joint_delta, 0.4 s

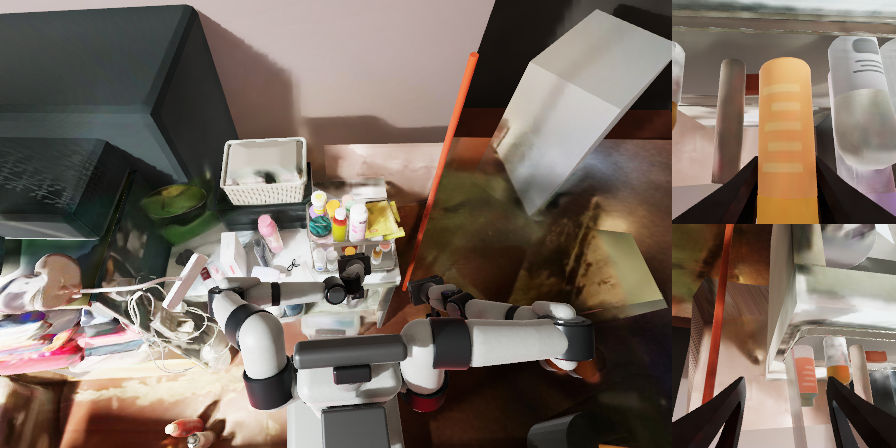R joints -73 86 -114 -121 -103 3 -20, 296 -258 113, 61 11 -79, -17 99 1, 52. L joints -43 27 -86 -114 -101 9 -83, 408 -53 110, 73 7 -68, -9 100 1, 32. Camera -126 28 1225, 51 -3 -86, -8 -100 -1

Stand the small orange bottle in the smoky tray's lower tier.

R500500500500500500500499 L514475518542503501509493
